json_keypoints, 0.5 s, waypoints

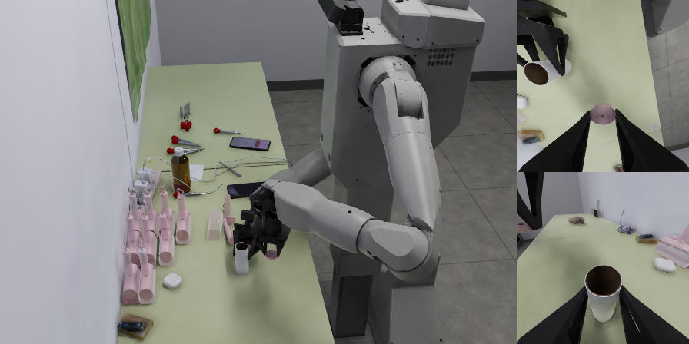R 420 172 68, 37 90 -23, 92 -38 0, 45. L 338 263 150, -1 -1 -100, -92 40 0, 38. Camera 516 1581 1347, -9 -82 -56, -99 10 0
{"right": {"points": [375.3, 64.0, 95.8, 390.3, 184.4, 68.4, 450.2, 159.4, 68.3]}, "left": {"points": [338.7, 263.6, 269.8, 311.5, 274.3, 150.0, 364.3, 251.2, 149.8]}}

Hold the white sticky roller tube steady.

{"right": {"points": [375.5, 65.2, 77.5, 389.3, 186.3, 50.1, 453.2, 159.0, 49.9]}, "left": {"points": [384.2, 224.3, 269.7, 359.8, 233.5, 149.6, 408.6, 212.1, 149.9]}}
